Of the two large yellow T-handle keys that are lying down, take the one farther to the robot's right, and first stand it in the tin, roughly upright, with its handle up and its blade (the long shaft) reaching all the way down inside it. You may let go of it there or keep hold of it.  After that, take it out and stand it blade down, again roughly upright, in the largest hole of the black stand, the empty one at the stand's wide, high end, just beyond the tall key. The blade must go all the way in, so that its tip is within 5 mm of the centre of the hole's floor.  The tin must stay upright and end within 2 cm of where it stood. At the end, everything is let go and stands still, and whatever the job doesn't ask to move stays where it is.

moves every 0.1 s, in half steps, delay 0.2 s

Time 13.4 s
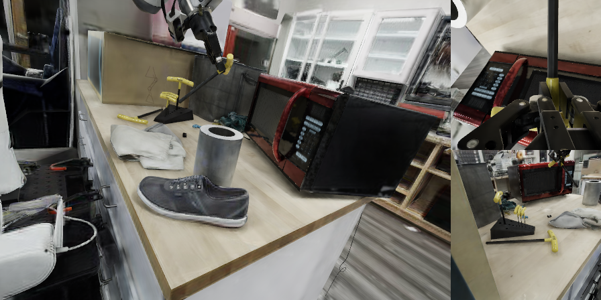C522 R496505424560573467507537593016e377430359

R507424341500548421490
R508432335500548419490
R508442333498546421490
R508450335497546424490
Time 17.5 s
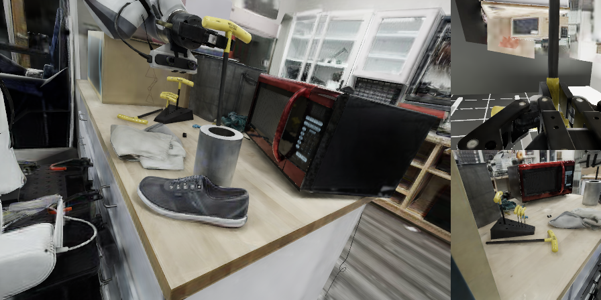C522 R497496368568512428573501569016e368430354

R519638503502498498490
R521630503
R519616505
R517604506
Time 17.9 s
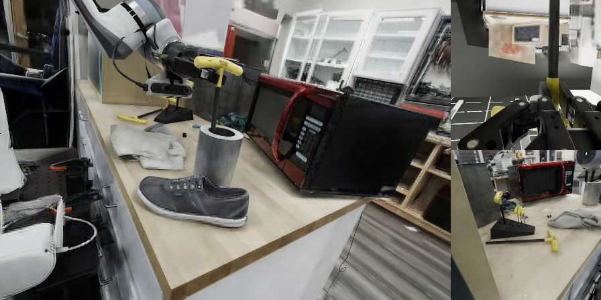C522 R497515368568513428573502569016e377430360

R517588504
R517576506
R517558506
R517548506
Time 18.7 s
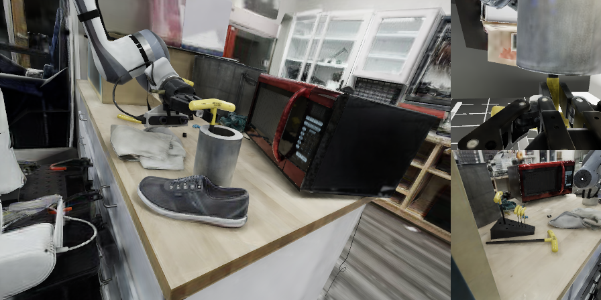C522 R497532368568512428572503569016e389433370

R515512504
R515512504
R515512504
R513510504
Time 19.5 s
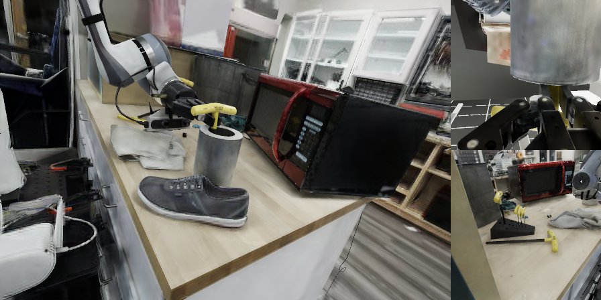C522 R499534369569512428572500569016e391434372

hold
hold
R498500500500500500520
R498500500500500500520
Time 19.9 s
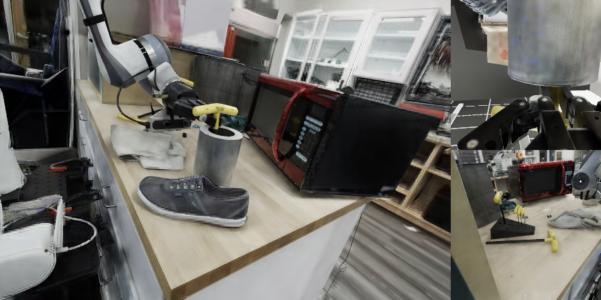C522 R499534369569512428572500569016e391434372

R498500500500500500520
R498500500500500500512
hold
hold
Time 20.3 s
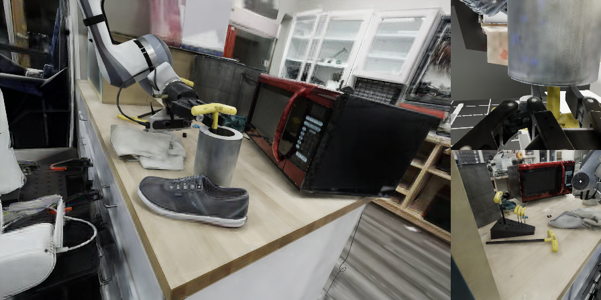C522 R499534369569512428572500569036e391434372

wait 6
R493498505
R489496510
R477486522498500502500
R467476533499498504500
R456450541498490514500
R448426544495482523500
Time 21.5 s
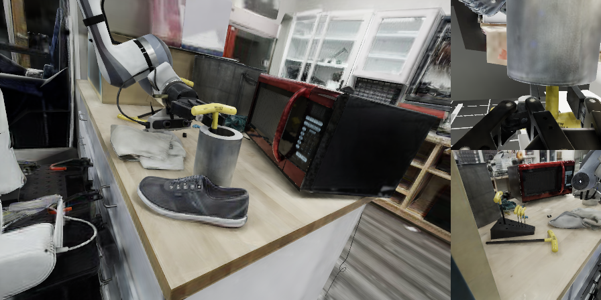C522 R499534370569513429572500570036e389433371

R450410532494468541506
R454402519494456553506
R462412502493446564508
R470422486494440568500
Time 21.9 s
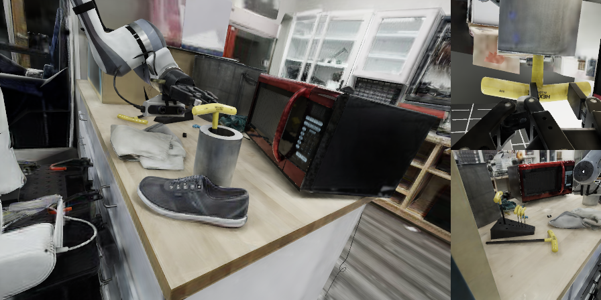C522 R496525378575522438561512578042e378432362

R476438477492436570508
R480450477492434570500
R483462480492432570500
R488470486492432572500
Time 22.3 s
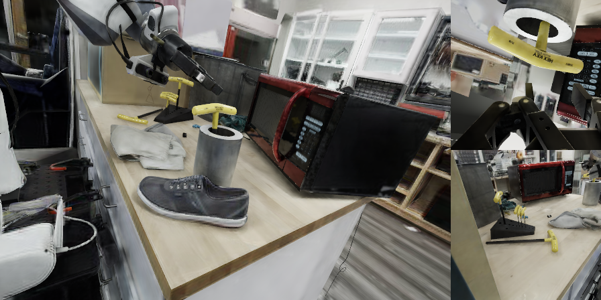C522 R495516377578548460528529591050e359433342

R493480491491428572500
R499484496491424574500e519530412
R505490503489420578500e554524415
R507496505492416582500e582516425
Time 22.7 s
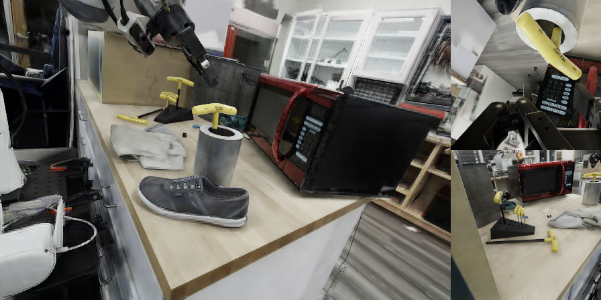C522 R493513374568571479493535594050e352438329

R505502503490420580500e595510443
R503502506491426576500e604502464
R503500508495440559500
R507498509496456541500
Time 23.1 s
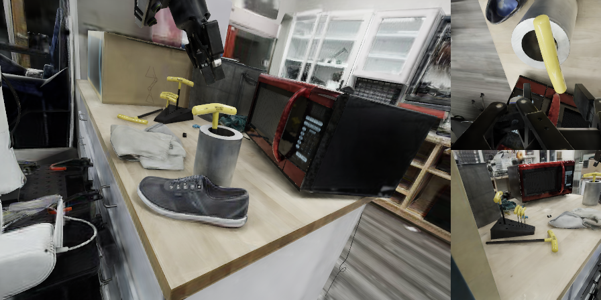C522 R494513372543590496451527583050e359440321

R505498509496474525500
R501498510496484515500
R499496510498492510500
R499496508497494509500
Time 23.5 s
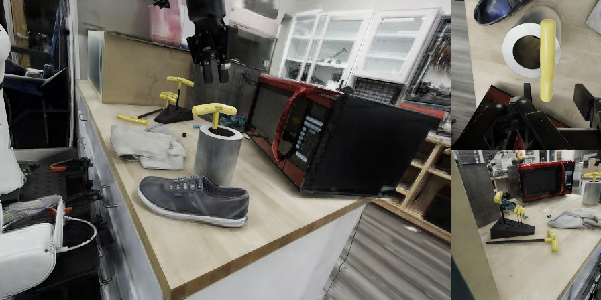C522 R495513373530595500435520573050e367440319

R499496506499496508500
R499496506499496508500
R501496506499496506500
R501496504
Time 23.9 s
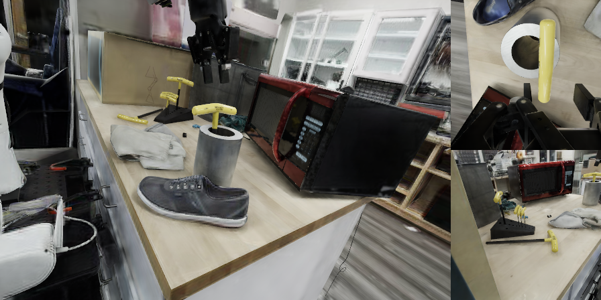C522 R494513373528596500433519572050e368440320

hold
hold
hold
hold
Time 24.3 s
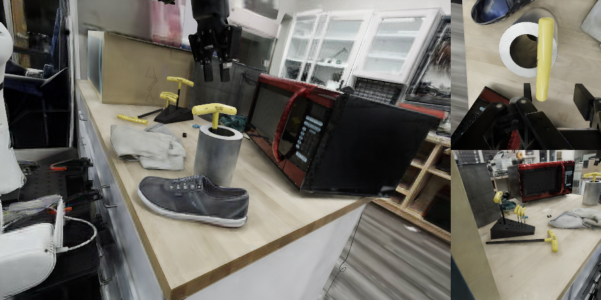C522 R495513374526597500432518571050e370439320

hold
R500508498
R502516498
R505536495
R511556494502498500500
R513568494
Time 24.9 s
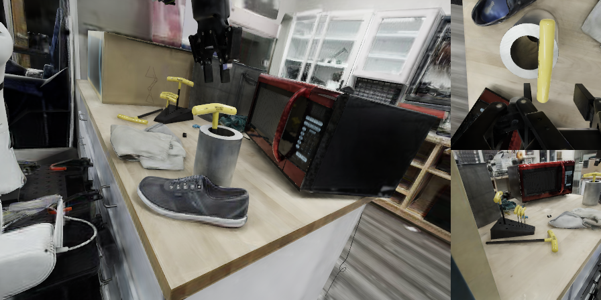C522 R495514373525597500432518571050e370439321

R514574496502496498500
R512564498
R510554501
R509538503
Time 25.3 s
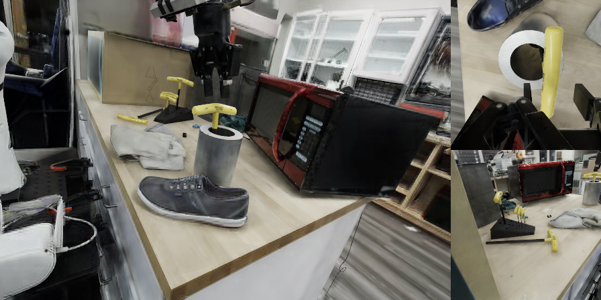C522 R496523371523597501432516571050e373438322

R507526503501498496500
R505516503501498494500
R505510503501498494500
R503508504501498494484
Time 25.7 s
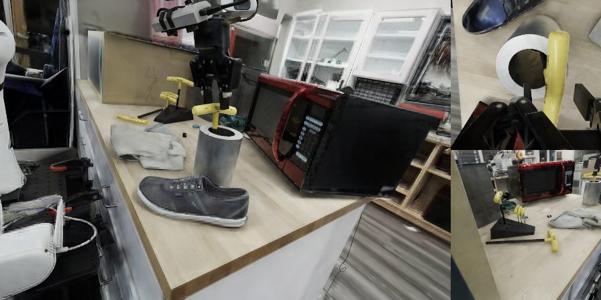C522 R497527371523597500431516571050e374438323

R503508504501498494484
R503508504501498494487
R500508502
R500506498
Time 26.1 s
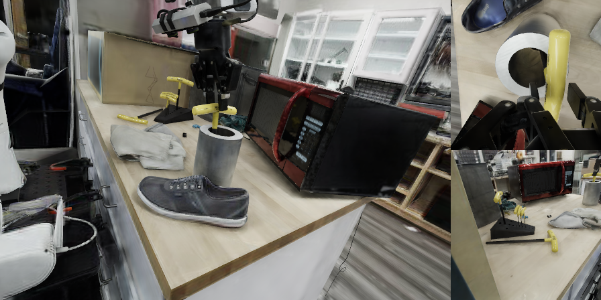C522 R497527372524597501431516571034e374438323

hold
R497498496
R497496496
R498496498
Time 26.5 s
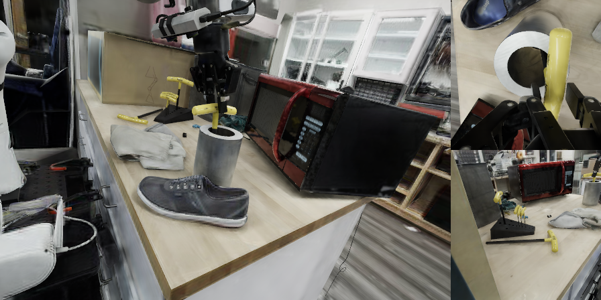C522 R498529372525597501430518570034e374438323

R498496498
hold
R498498500500500500466
R498500502500500502466
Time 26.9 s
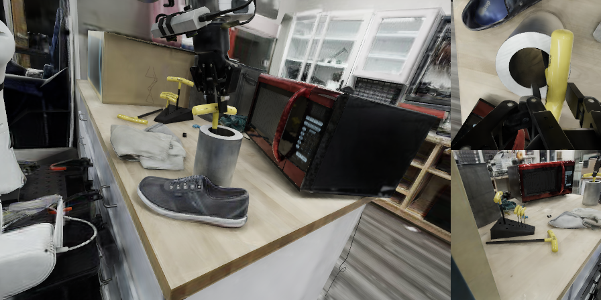C522 R498528371526597501431517570034e374438323

R498500502500500502469
R498500502498500502479
R498500502498500502479
R498500502498500502479
